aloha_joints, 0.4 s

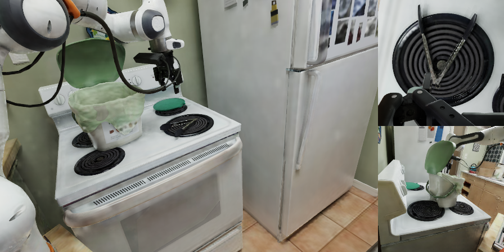R joints 4 17 5 -87 -1 109 17, 665 108 188, 5 3 -100, 14 99 4, 79. Camera 8 -480 434, 71 56 -43, 56 -82 -13
[0.076, 0.297, 0.095, -1.525, -0.014, 1.908, 0.304, 0.89]

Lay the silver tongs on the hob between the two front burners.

[0.068, 0.442, 0.066, -1.419, -0.029, 1.902, 0.361, 0.96]
